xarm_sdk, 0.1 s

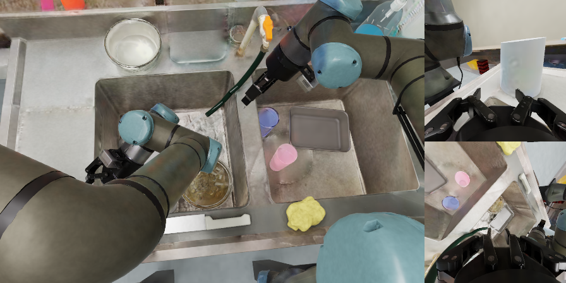R 511 -103 462, -16 45 -88, -63 64 44, 37. L 293 337 345, -60 71 -37, 79 60 -14, 88. Camera 163 59 1175, 31 -7 -95, -10 -99 4
right.set_servo_cartesian([511.0, -102.9, 462.3, 153.5, 10.6, -140.7])
right.set_gripper_position(358)
left.set_servo_cartesian([293.0, 336.6, 344.8, -159.5, -66.8, 107.9])
left.set_gripper_position(850)

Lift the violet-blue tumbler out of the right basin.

right.set_servo_cartesian([517.8, -173.1, 408.9, 162.2, 7.3, -140.3])
right.set_gripper_position(353)
left.set_servo_cartesian([293.2, 336.8, 344.7, -159.4, -66.8, 107.8])
